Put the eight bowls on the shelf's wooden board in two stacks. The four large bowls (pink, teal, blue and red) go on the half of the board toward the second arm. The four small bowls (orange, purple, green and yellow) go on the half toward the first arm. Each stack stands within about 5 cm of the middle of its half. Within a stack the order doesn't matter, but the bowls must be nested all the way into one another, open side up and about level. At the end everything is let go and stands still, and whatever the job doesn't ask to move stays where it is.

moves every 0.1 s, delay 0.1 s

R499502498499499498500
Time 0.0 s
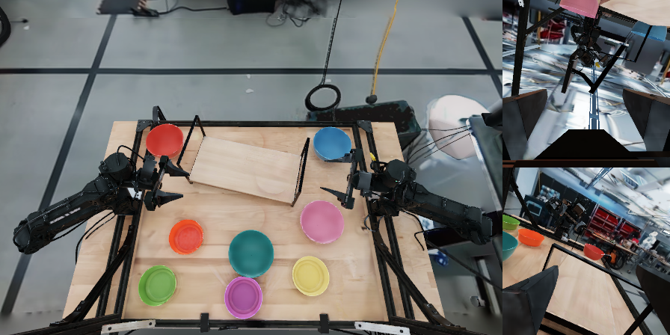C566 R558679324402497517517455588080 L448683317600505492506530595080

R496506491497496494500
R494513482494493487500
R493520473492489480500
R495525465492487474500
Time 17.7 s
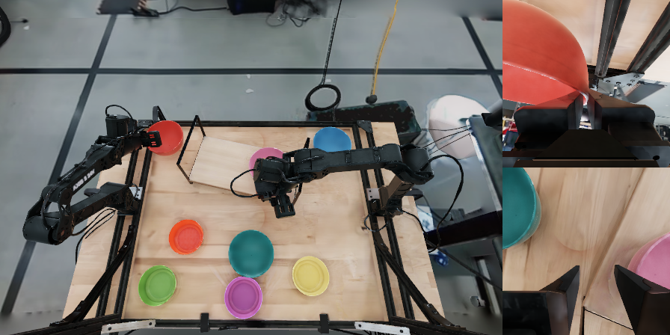C566 R517698307469595494476498597035 L401708376512569571401516500004

R538530394480463503500
R547525409482466503500
R547518430485472502500
R532511459491483501500
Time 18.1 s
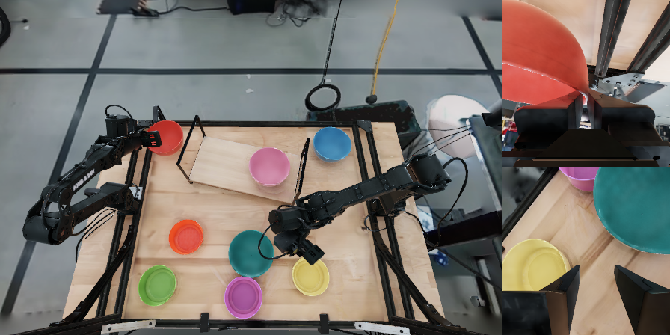C566 R533710265479586454431520569035 L401708376512569571401516500004

R513504484496493500500
R503501498
hold
hold
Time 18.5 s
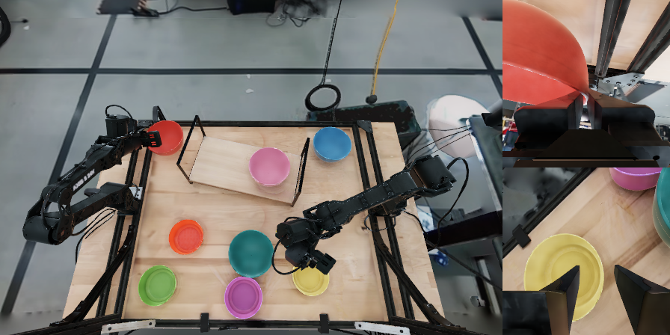C566 R536711261481584450427522564035 L401708376512569571401516500004

hold
L501497501
L505488503
L510474507
L515462509499500499497
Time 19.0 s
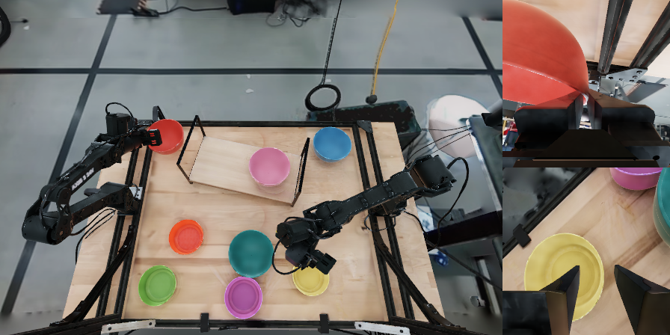C566 R537711261481584449427522564035 L402705377512570571401516501004

L518453508
L521447505
L521445500
L519446496
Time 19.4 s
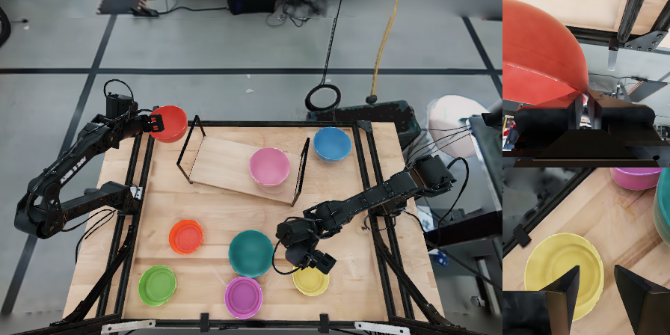C566 R537711261481584449427522564035 L410686380512570570401517501004

L516449493
L513457491
L509467492501500500497
L505481494
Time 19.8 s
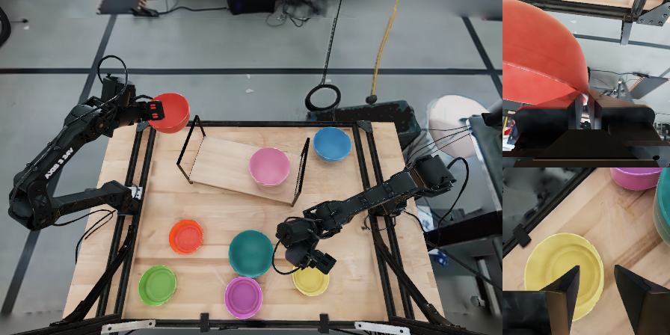C566 R537711261481584449427522564035 L416667377512570570401516501004

L502491498
L500498500
hold
hold
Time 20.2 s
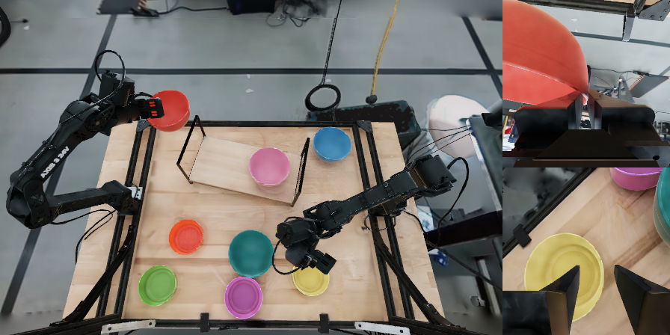C566 R537711261481584449427522564035 L416664376512570571401516501004

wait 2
L505499501500501500497
L521498505500506500497
L543498510501513500497
L565499512501519499497
L584501508501523499497
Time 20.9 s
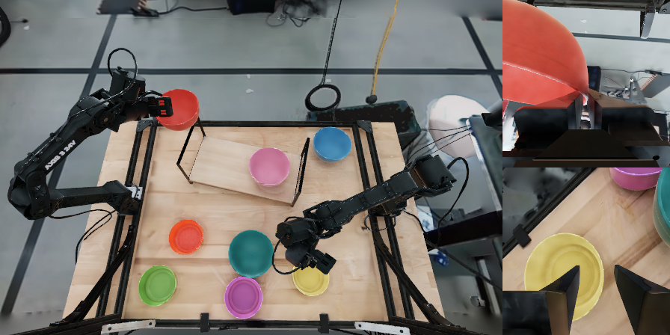C566 R537711261481584449427522564035 L428664379520570569402516512004

L599506500500526500497
L607511488500528500497
L609516475501528500497
L606523463500527500497
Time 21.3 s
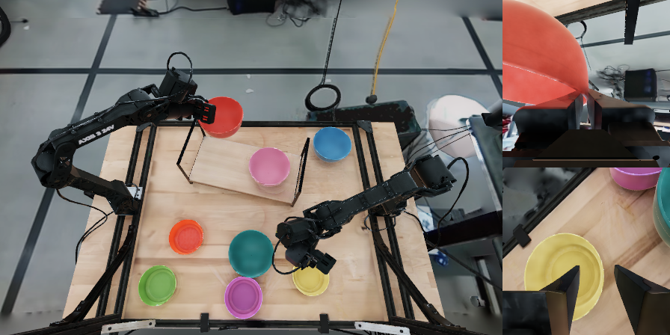C566 R537711261481584449427522564035 L467668376544570557413516546004

L595525455500525500497
L579524454500521499497
L558519460501516499497
L534512474501510500497
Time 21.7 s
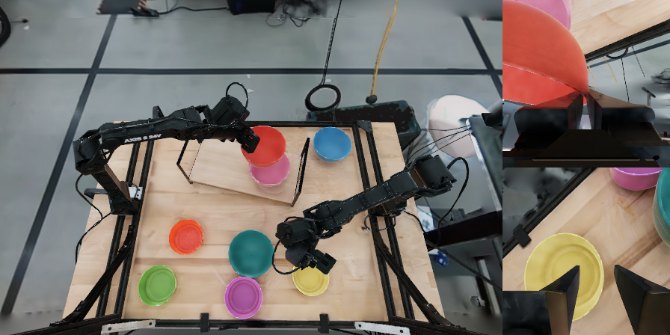C566 R537711261481584449427522564035 L502678359560570540433517572004

L513504489500504500497
L503501498
hold
hold
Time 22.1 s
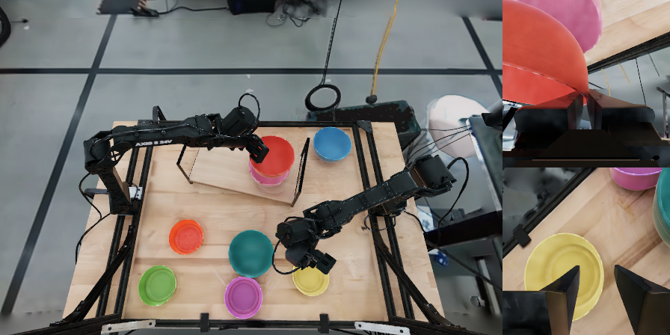C566 R537711261481584449427522564035 L507680354562570536437516576004

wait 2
R500505499 L499505501
R499510500 L499510501
R500514501 L499512500
R500514501 L499511501
R500514500500500500488 L499512501
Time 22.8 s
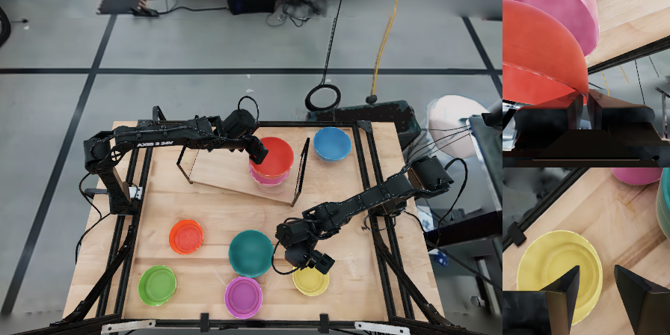C566 R536716261481584449427522564035 L507684355562570537437516576004

R500513500500500500488 L500511500
R500509500500500500469 L500512500
R500505500500500500475 L501512500
R500503500500500500488 L500512500
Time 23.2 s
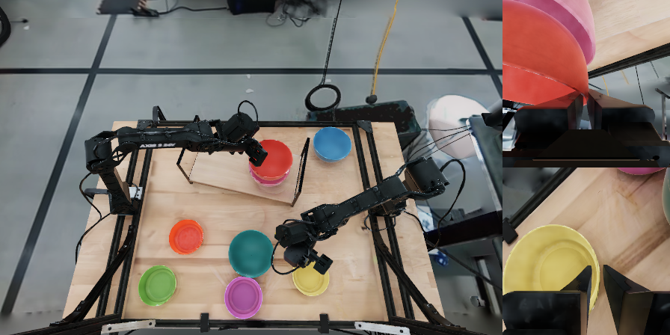C566 R536719261481584449427522564007 L507689355562570537437516576004

R500503501 L501511500
R500501501 L501512500
L500512500
R501496500 L500511500
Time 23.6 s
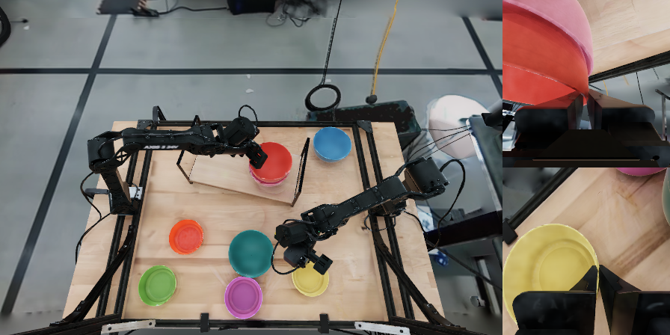C566 R536719261481584449427522564002 L507693355562570537437516576004

R501491501 L500509500
R501487500 L500506500
R499485500 L500504500
R498486500 L500502499500500500533
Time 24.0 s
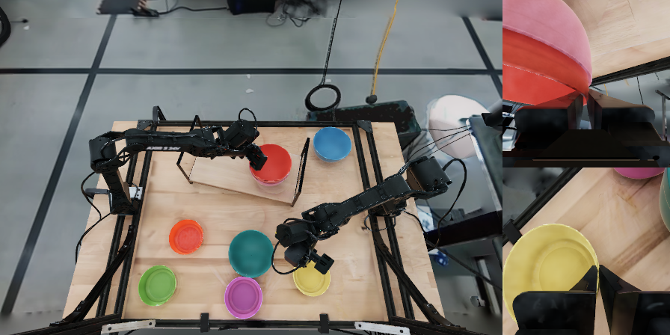C566 R537716261482584450427522564002 L507696355562569537437516576004

R497486501500502500498 L500502499500500500533
R497486502 L500496499500500500525
R497487503500503500498 L500493499500501500506
R498486503500503500498 L499489500
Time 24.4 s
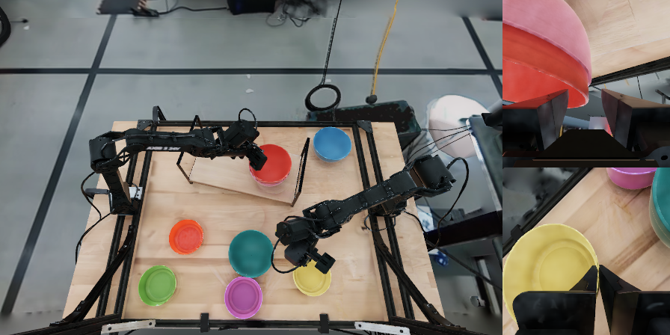C566 R536710262481584450428522566002 L507695355562569537437516576035

R498487502500503500498 L499486500
R499486502 L499485500
R499487503501503500498 L500486499
R498488503 L500492500
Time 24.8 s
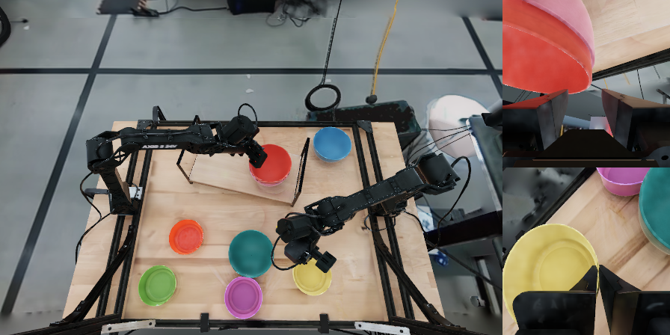C566 R536706263479585451430522568002 L507690355562569536437517576035

R499491502 L500496500
R499492501499501500498
R499493501
R500494501500501500498
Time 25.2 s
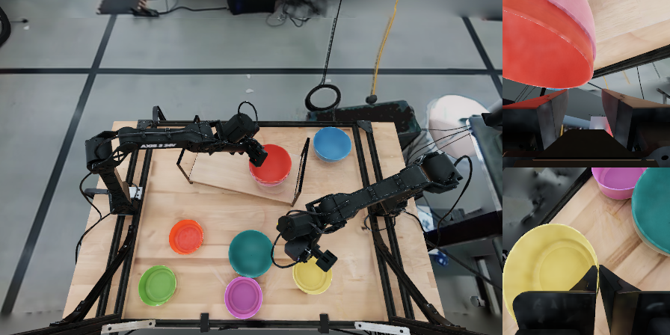C566 R535703264478585452432522570002 L507689355562569536437517576035

R500494501
R500494501500501500498
R499494501
R499495500500501501498
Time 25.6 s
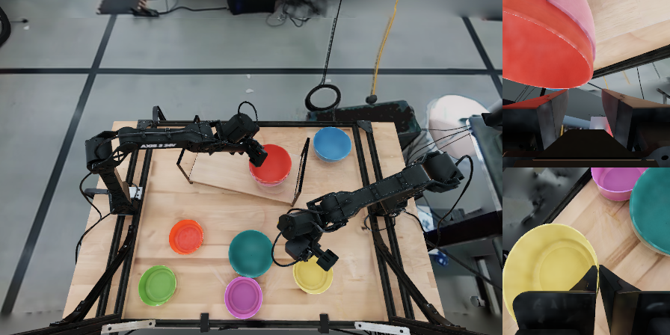C566 R535700264478585452433522571002 L507689355562569536437517576035

R499495500
R500496501
R500495501500501500498
R500495501
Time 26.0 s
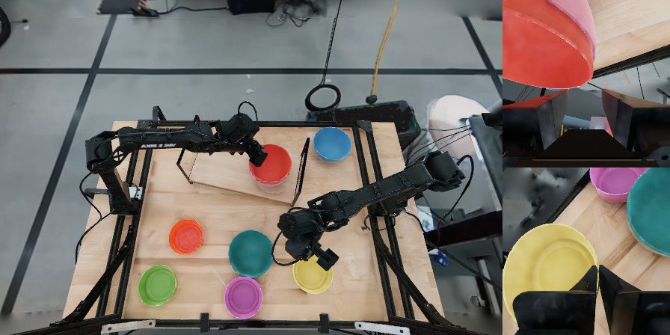C566 R535699265477585453433522571002 L507689355562569536437517576035

R499495501500501500498
R500495501
R500494500499501500498
R500496500
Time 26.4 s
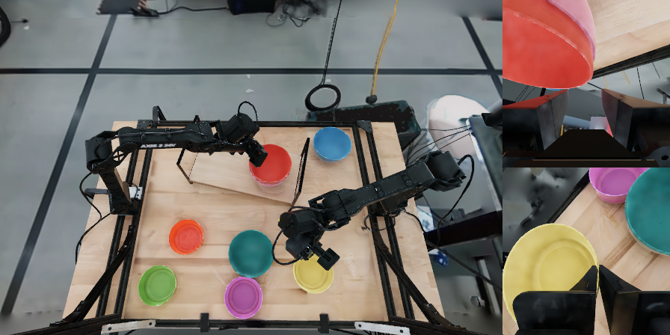C566 R535698265477585453434522572002 L507689355562569536437517576035

R500497500
hold
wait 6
L499500492500502501500
L495499473502509503500
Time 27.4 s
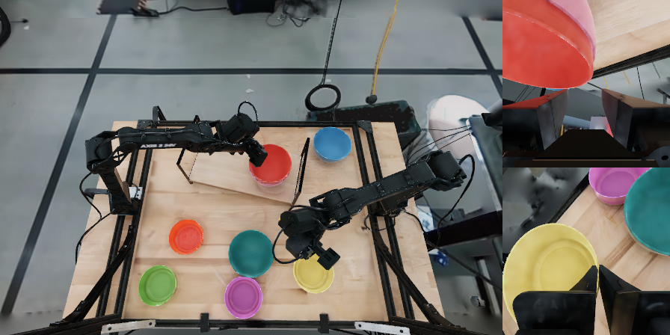C566 R535697265476585453435522573002 L507689354562569536438517576035

L489501446504519505500
L479503424507528507500
L466506409509535509500
L452510402511540509500
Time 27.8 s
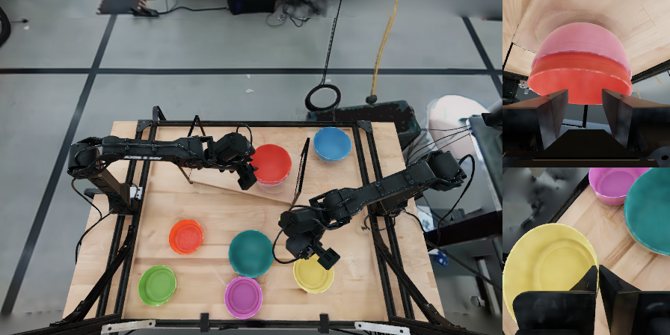C566 R535697265476585453435522573002 L500689332566572522462507592035

L438516404512544509500
L426521411512547508500
L419526424512548506500
L417531437512548504500
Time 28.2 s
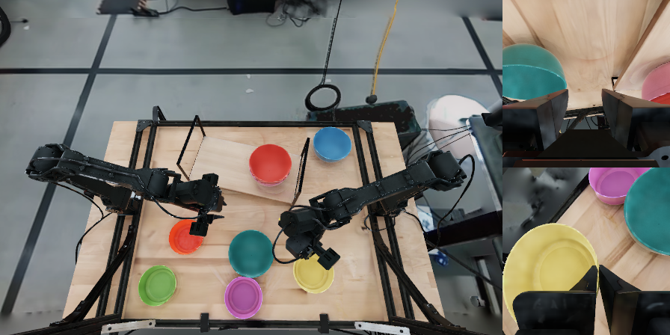C566 R535697265476585453435522573002 L469696292560579489532489594035

L420533452511544503500
L427531467510539501500
L440529479508533501500
L455523487506525500500
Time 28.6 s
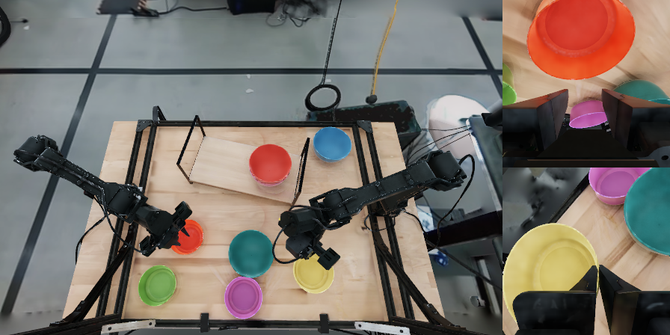C566 R535697265476585453435522573002 L443706279548583470574480564035

L474514493503515500500
L490505498501506500500
hold
hold
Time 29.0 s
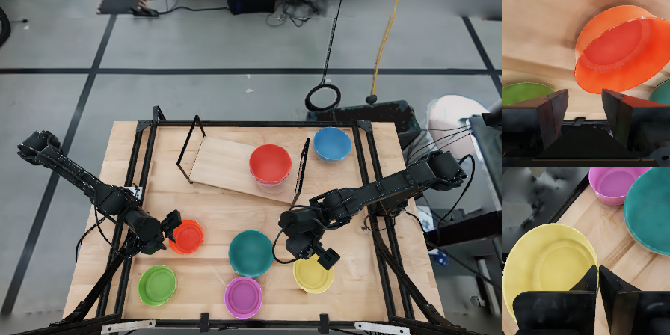C566 R535697265476585453435522573002 L434711277542584465585478548035

hold
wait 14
R495500503501502500498
R481498512501509500498
R463497523501516500498
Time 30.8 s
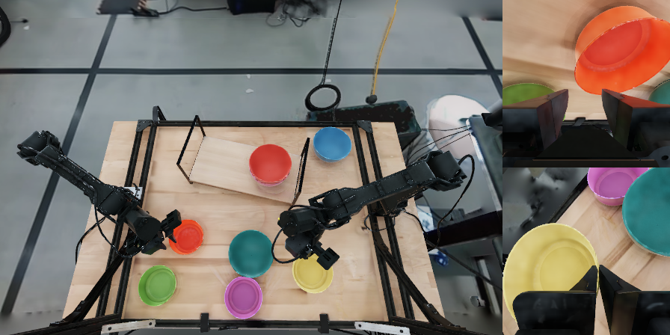C566 R534696266475585454436522574002 L434711277542584465585478548035

R447498537501524499498
R436498552501530499498
R431499567501535500498
R430501581501538500498
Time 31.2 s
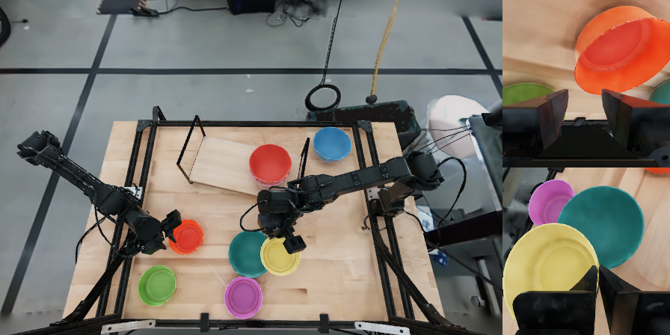C566 R512696283462586466467521592002 L434711277542584465585478548035

R435505594500540500498
R444507603500541501498
R456510606500540501498
R467510604500537502498
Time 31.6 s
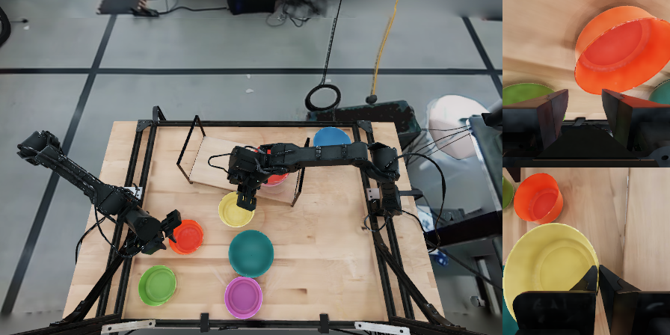C566 R489699321450586492521521596002 L434711277542584465585478548035

R479510597499533503498
R490511583499528502498
R496510562500521502498
R498506537500512501498
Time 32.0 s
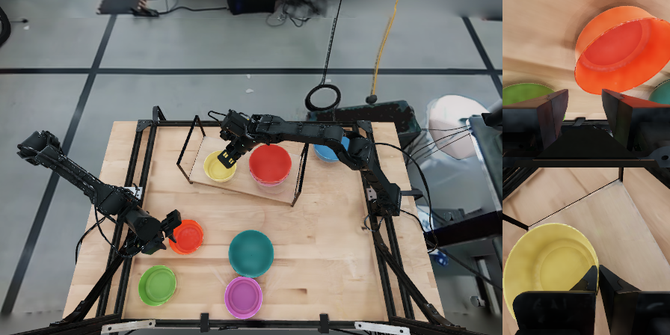C566 R482704357449585514559522578002 L433711277542584465585478548035

R500503514500504500498
hold
hold
hold
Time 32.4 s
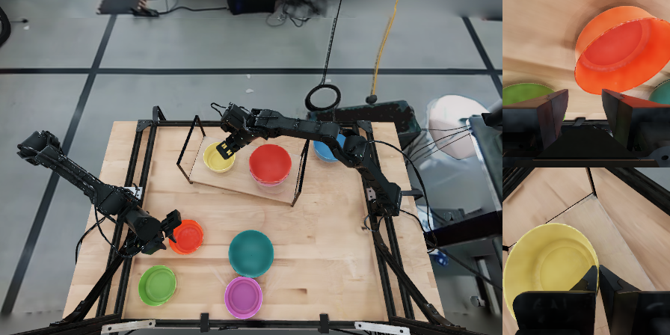C566 R482705364450585518564522573002 L433711277542584465585478548035

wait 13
R500504499 L500505500
R499508497 L500510500
R499510498 L500513499
R499508498 L500514500
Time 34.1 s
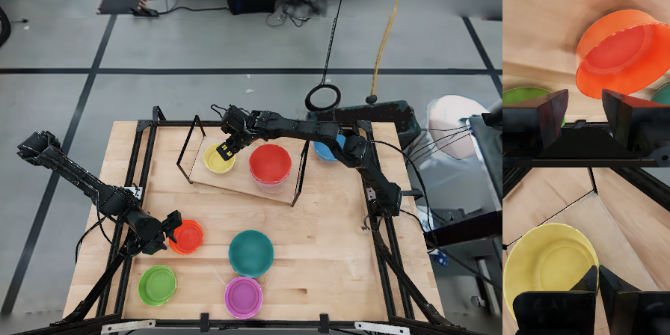C566 R482707363450585518564522573002 L434714277542584465585478548035

R500507499 L501513499500500500488
R500504499 L500513500500500500488
R501503499500500500534 L500509500500500500469
R501502499500500500534 L500505500500500500475
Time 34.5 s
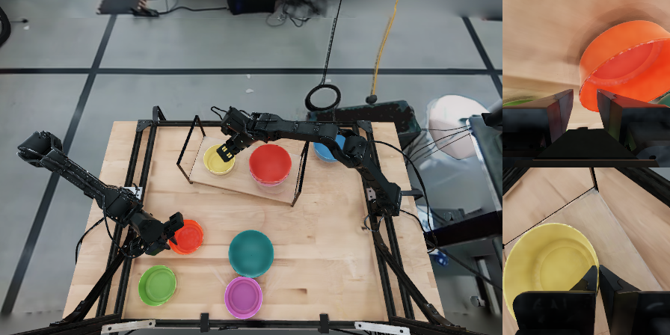C566 R481709363449584518564522574010 L434719277542584465585478548012

R501499500499501499526 L501502500500500500488
R500493500500501500506 L500502500
R500490499
R501491500 L499500500
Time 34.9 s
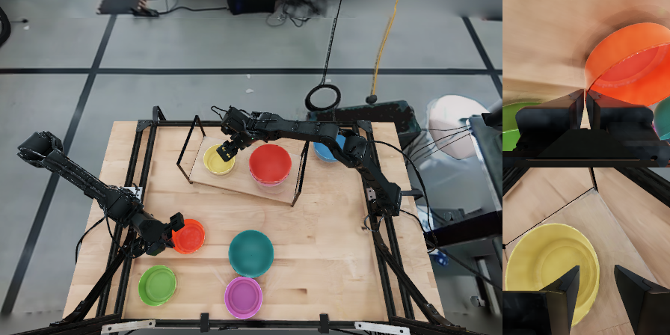C566 R482707363450585518564522573035 L434719277542584465585478548002

R500491500
R500490499 L499495500
R500489500 L499489500
R500488500 L500486500
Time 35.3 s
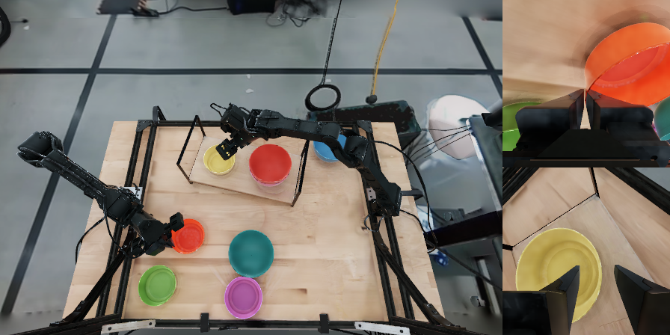C566 R482703363450584518564522573035 L433718277541584465585478548002

R499487501 L501485500
R499491501 L501491500
R500495501 L500496499
R500497500
